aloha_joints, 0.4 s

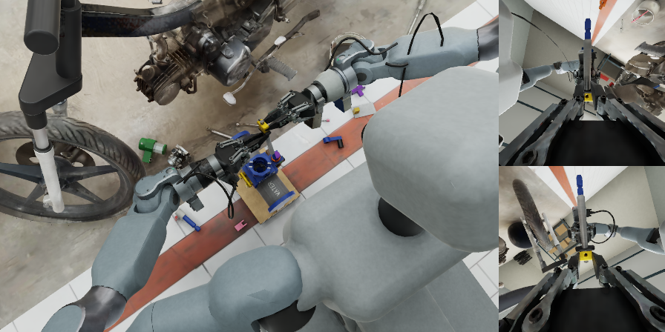R joints -5 26 -67 109 -93 -8 47, 305 20 490, -3 100 5, -84 -5 53, 23. L joints 15 -17 59 -109 98 10 -52, 291 35 468, 0 -100 0, 86 0 -50, 11. Camera 48 229 1376, 21 -13 -97, -53 -84 0
[0.270, -0.297, 1.022, -1.900, 1.713, 0.170, -0.909, 0.11, -0.092, 0.448, -1.167, 1.907, -1.623, -0.142, 0.825, 0.23]

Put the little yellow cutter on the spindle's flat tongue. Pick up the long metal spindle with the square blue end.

[0.270, -0.296, 1.022, -1.895, 1.711, 0.171, -0.907, 0.00, -0.093, 0.448, -1.170, 1.906, -1.627, -0.141, 0.827, 0.35]
